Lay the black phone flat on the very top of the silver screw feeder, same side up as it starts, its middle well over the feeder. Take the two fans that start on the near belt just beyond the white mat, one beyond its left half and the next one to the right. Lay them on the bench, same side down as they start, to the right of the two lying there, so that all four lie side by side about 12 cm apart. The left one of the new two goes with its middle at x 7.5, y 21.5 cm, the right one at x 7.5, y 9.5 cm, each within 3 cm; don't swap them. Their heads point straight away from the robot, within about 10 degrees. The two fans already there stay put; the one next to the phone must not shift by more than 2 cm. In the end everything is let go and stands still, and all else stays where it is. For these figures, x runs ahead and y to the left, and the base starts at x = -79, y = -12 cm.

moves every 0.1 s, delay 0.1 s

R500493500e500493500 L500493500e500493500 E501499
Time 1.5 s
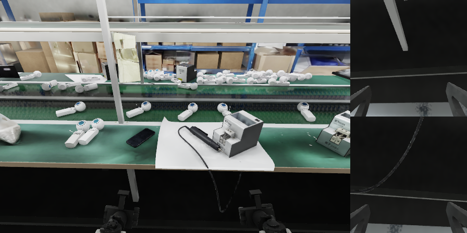C531 R587683362506561579599487503089e581653210 L447684361494562578599513498089e454653209 E500531

R501486501e499486500 L500486499e500486499
R500480501e499480500 L500480499e500480499
R499478500e499478500 L500478499e499478499
R500477500e499478500 L500478499e499477499
R500477501e499477500 L500478499e500477499
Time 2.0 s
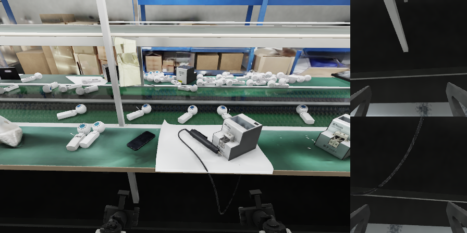C531 R587683362506561579599487503089e581653210 L447684361494562578599513498089e454653210 E500531

R500477501e499477501 L500478499e500477499
R499477501e499478500 L500478499e500477499
R499477500e499478500 L500478499e500478499
R500477500e499478500 L500478499e500478499
R500478500e499477500 L500478499e499477499
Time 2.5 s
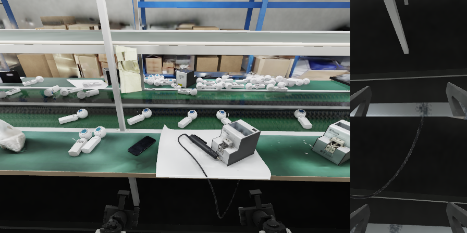C531 R587683362506561579599487503089e581653210 L447684361494562578599513498089e454653210 E500531

R500477501e499477500 L500478499e499477499
R499477501e499477501 L500478499e500477499
R499477501e499478500 L500478499e500478499
R500477500e499478500 L500478499e500478499
R500477500e499478500 L500478499e500478499
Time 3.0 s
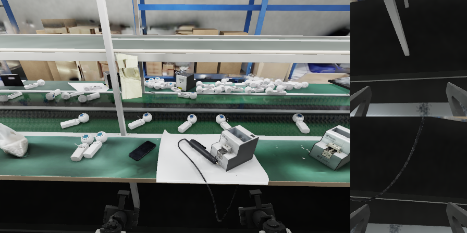C531 R587683362506561579599487503089e581653210 L447684361494562578599513498089e454653210 E500531

R500478500e499477500 L501478499e500477499
R499477501e499477501 L501478499e500477499
R500477501e499477501 L500478499e500477499
R500477501e499477501 L500478499e500477499
R500477501e499478500 L500478499e500477500
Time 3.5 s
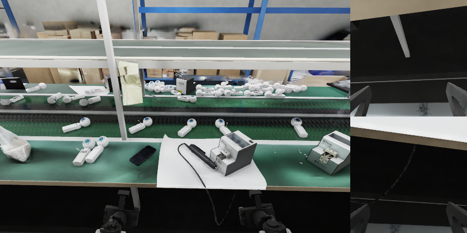C531 R587683362506561579599487503089e581653210 L447684361494562578599513498089e454653210 E500531

R499477500e499478500 L500477500e500478500
R500477500e499478500 L500478500e500478500
R500478500e499477500 L500478500e500477500
R499478501e499477500 L500478500e500477500
R499477500e499477500 L500477499e500477499
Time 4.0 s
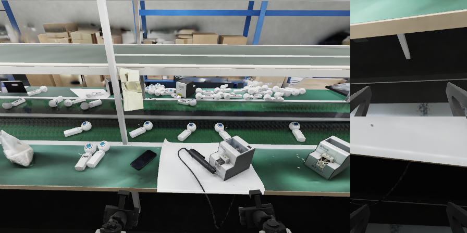C531 R587683362506561579599487503089e581653210 L447684361494562578599513498089e454653210 E500531

R500477500e500478500 L500477499e499477499
R499477500e499478500 L500478500e499477500
R499477501e499478500 L500478500e500478500
R500478501e499477500 L499478500e500477500
R500478500e500477500 L500478499e500477499
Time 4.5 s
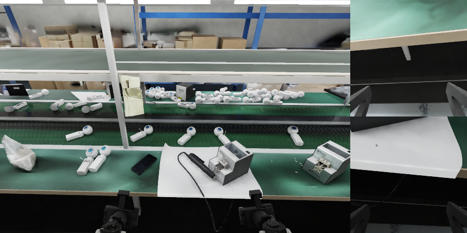C531 R587683362506561579599487503089e581653210 L447684361494562578599513498089e454653210 E500531

R499477500e499477500 L500477499e500477499
R499477500e499478500 L500477500e500478500
R500477500e499478500 L500478500e500478500
R500478500e499478500 L500478500e500477500
R499478500e499477500 L500478499e500477499
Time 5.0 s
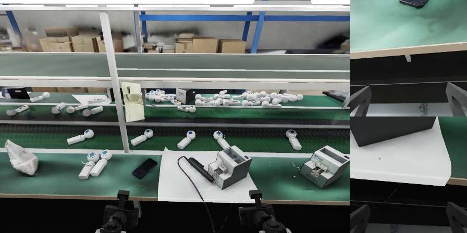C531 R587683362506561579599487503089e581653210 L447684361494562578599513498089e454653210 E500531

R499477500e499477500 L500477500e500477500
R500477500e500477500 L500478500e500477500
R500477501e500478501 L500477500e500478500
R499478501e499478501 L500478499e500478499
R499478500e499478500 L500478500e500477499
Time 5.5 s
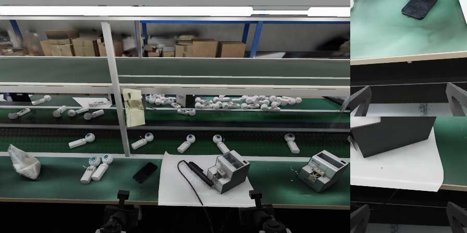C531 R587683362506561579599487503089e581653210 L447684361494562578599513498089e454653210 E500531

R499478500e499477500 L500478500e500477500
R500477500e499477500 L500477500e500477500
R500477500e499477500 L500477499e500477499
R500477500e499478500 L500478499e499477499
R499478500e499478500 L500478500e500478500
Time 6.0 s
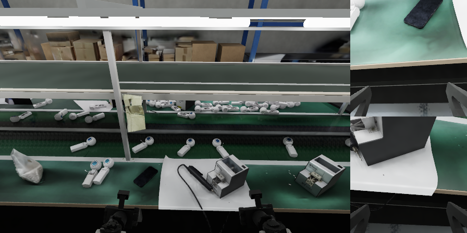C531 R587683362506561579599487503089e581653210 L447684361494562578599513498089e454653210 E500531

R499478501e500478500 L500478500e500478500
R499478501e500477500 L500477500e500477500
R500477500e499477500 L500478499e500477499
R500477500e499477500 L500477500e500477500
R499477500e499478500 L500478500e500477500
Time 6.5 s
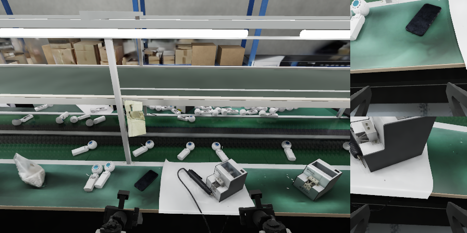C531 R587683362506561579599487503089e581654210 L447684361494562578599513498089e454654210 E500531

R500479500e499480500 L500480500e500480500
R500487500e499487500 L500487499e500487499
R499494500e499493500 L501493500e500493500
R499497501e499497500 L501497500e500497500
Re500498500 Le500498500
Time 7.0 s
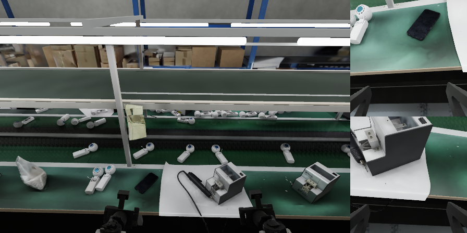C531 R587683362506561579599487503089e581653210 L447684361494562578599513498089e454653210 E500536

Re500498500 Le500498500
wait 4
E501645
E501645
E501602
E500528
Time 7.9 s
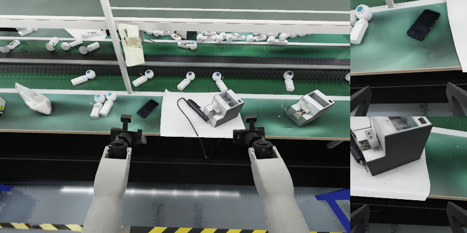C560 R587675361506561579599487503089e581645210 L447676361494562578599513497089e454645210 E500556

hold
hold
R505499498498500500500 L498499498494500499500
R509498497496500500500 L496499496488500497500
R519498494492500501500 L495497495481501496500
R528495492489501502500 L488500489480502496500
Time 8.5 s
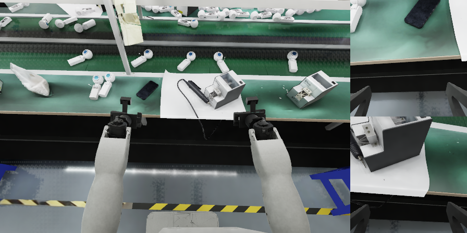C560 R589677360505565575599488504089e583646210 L447680357497575566599509495089e450645212 E500560

R522492496493501500500e515499507 L493490500487501498500e355456536
R527492495491501500500e522503510 L490499489479504497500e323433552
R534502486486500502500 L485509475466506497500e309404572
R524499493489500502500 L481509473467505498500e324401570
R545497488484501499500e657436521 L472511464458508499500e323378585
